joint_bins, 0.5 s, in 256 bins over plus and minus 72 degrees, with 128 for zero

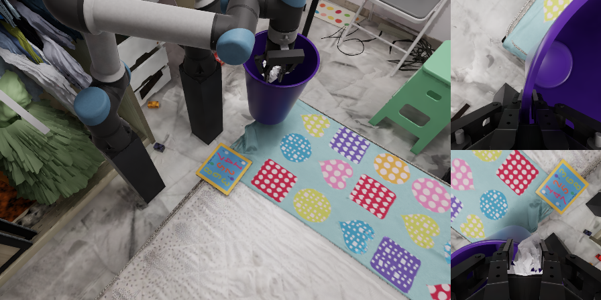R joints -148 -78 82 -94 -90 77, 426 169 893, 1 0 -100, -71 -71 -1, 31. L joints -169 -118 132 -108 -97 -30, 272 409 792, 9 -10 -99, 65 -75 14, 8. Camera 722 -390 1578, -31 35 -89, 75 66 -1

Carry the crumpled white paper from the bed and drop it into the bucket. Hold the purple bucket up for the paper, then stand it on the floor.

133 133 122 129 128 133 1 116 130 129 124 130 113 0
